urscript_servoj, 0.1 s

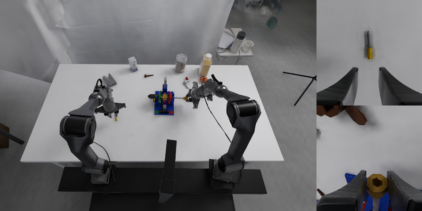R joints 24 112 -68 32 38 76, 407 -169 60, 27 36 -89, -96 7 -26, 26. L joints -5 95 -59 -2 57 -16, 292 270 74, 1 -1 -100, 22 -98 1, 23. Camera -173 38 927, 52 -2 -85, -1 -100 2
servoj([0.4155, 1.9568, -1.1899, 0.5591, 0.6645, 1.3283]) # right
rq_move(193) # right
servoj([-0.0875, 1.6509, -1.0225, -0.0379, 1.0027, -0.2874]) # left
rq_move(200) # left

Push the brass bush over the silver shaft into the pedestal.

servoj([0.4255, 1.9494, -1.2008, 0.5527, 0.6786, 1.3468]) # right
rq_move(255) # right
rq_move(202) # left
